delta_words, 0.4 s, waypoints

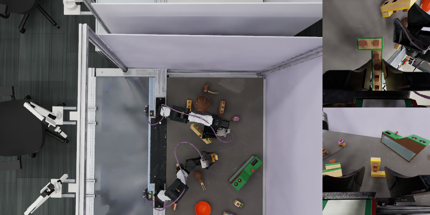R 313 1926 -315, 98 5 20, 20 -4 -98, 65. L 258 1917 -160, -4 75 -66, -27 -65 -71, 31. Camera 2009, -3 100 2, 100 3 0

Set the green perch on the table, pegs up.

R right 1 up 5 near 2 tipaway 3 cw 1 tipright 2 open 1 L right 9 down 13 near 6 cw 15 tipright 16 close 31
